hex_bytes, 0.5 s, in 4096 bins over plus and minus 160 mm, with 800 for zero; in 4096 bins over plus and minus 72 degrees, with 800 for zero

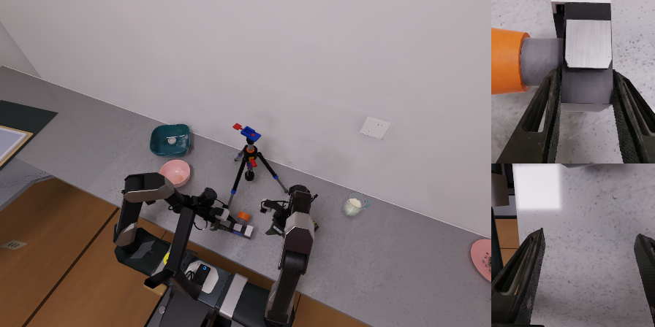R 104 975 405, -44 89 8, 45 15 88, 59. L -53 1056 439, 80 54 -25, -35 8 -93, 32. Camera 1152, 0 81 59, 100 0 0

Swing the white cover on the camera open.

80F74FAE778C7937235816B383B8C47EB7D97A3FFF
